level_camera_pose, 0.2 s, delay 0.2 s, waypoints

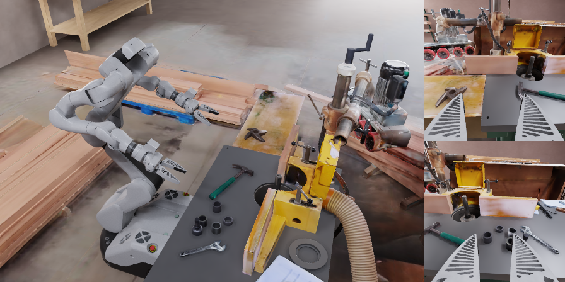R -145 1094 1315, 86 42 -28, -30 -2 -95, 71. L 7 1090 1819, 85 39 -34, -37 -1 -93, 119. Camera 1288, 0 56 83, 100 0 0
R464773579586542472470498405071 L502772705585539466463499407119

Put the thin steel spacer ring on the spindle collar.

R484783566583556491492496400068
